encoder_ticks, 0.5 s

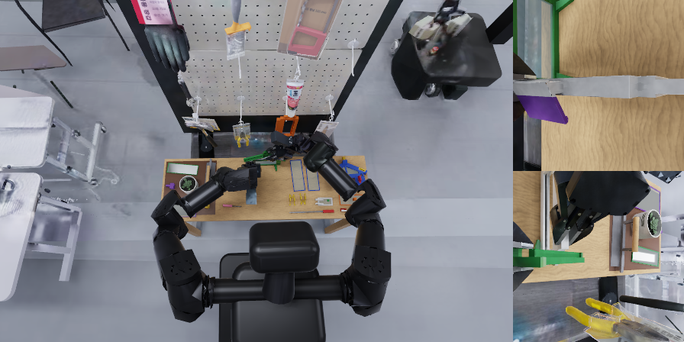R joints -50 -23 58 -69 -13 21 60, 520 -12 195, -1 71 -71, 100 1 0, 16. L joints -44 28 -66 -91 -76 -28 -70, 484 63 156, 48 1 -88, -1 100 0, 12. Camera 63 48 1354, 32 -1 -95, -3 -100 0
1483,1785,2703,1260,1904,2292,2736,16,1545,2363,1296,1008,1180,1727,1250,12

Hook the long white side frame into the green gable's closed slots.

1484,1785,2704,1266,1904,2289,2735,0,1543,2358,1294,1025,1181,1724,1256,0
